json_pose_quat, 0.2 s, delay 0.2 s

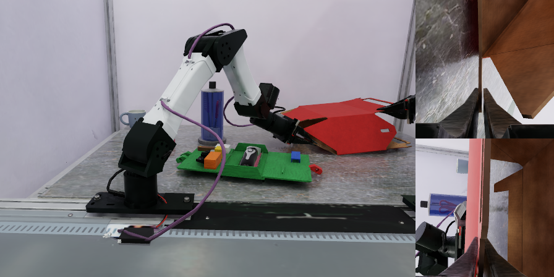R 485 -375 121, 72 69 -11, 3 -19 -98, 2. L 385 -126 35, 19 -88 -43, 7 -43 90, 2. Camera -551 157 300, 96 4 -26, 4 -100 0
{"right": {"position": [0.485, -0.375, 0.121], "rotation": [0.590, -0.706, 0.238, -0.310], "gripper": 0.002}, "left": {"position": [0.385, -0.126, 0.035], "rotation": [0.529, 0.843, 0.081, 0.060], "gripper": 0.002}}

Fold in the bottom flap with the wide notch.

{"right": {"position": [0.443, -0.377, 0.137], "rotation": [0.543, -0.750, 0.193, -0.325], "gripper": 0.000}, "left": {"position": [0.387, -0.123, 0.029], "rotation": [0.520, 0.847, 0.091, 0.061], "gripper": 0.000}}
